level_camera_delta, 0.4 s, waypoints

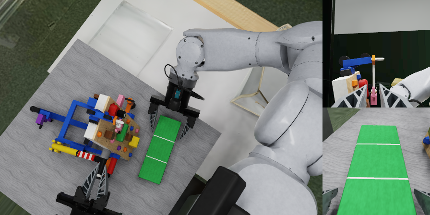R 15 1085 182, -29 51 -81, -94 0 33, 78. L -126 830 65, 29 -25 92, 95 -4 -31, 13. Camera 1240, 0 97 23, 100 0 0

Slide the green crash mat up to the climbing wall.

R496505490500500500501 L500500500500500500499
